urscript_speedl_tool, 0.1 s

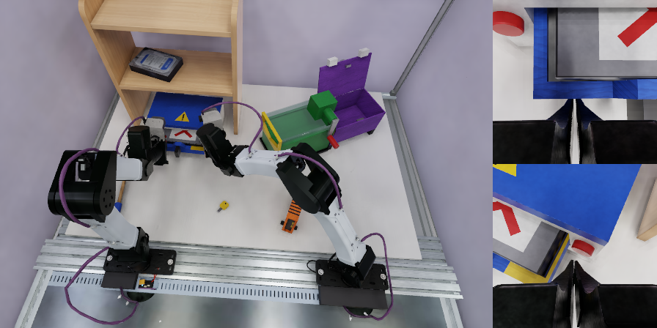R -108 820 592, -30 45 84, 94 0 33, 0. L -274 854 568, 11 59 80, 99 -3 -11, 0. Camera 888, 2 85 52, 100 -2 0

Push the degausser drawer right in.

speedl(in_tool([0.000, 0.000, 0.000, 0.00, 0.00, 0.00]), a=5) # right
rq_move(255) # right
speedl(in_tool([0.047, 0.005, 0.077, 0.00, 0.00, 0.00]), a=5) # left
rq_move(255) # left
